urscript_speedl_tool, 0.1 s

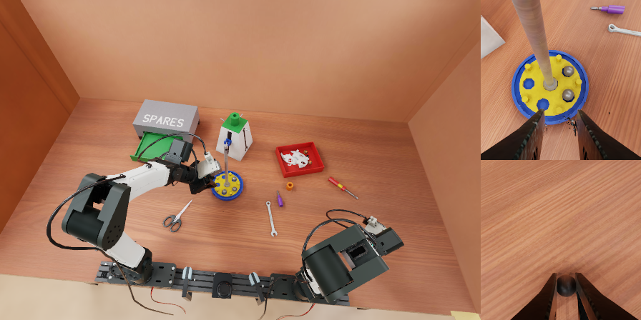R 427 897 264, 32 84 44, 79 2 -62, 17. L -79 824 452, 64 74 21, 32 -1 -95, 28. Camera 920, 2 83 55, 100 -2 0

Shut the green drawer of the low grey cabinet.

speedl(in_tool([-0.074, -0.171, -0.065, 0.07, -0.17, -0.13]), a=5) # right
rq_move(239) # right
speedl(in_tool([-0.002, -0.064, -0.039, 0.09, -0.09, -0.16]), a=5) # left
rq_move(180) # left
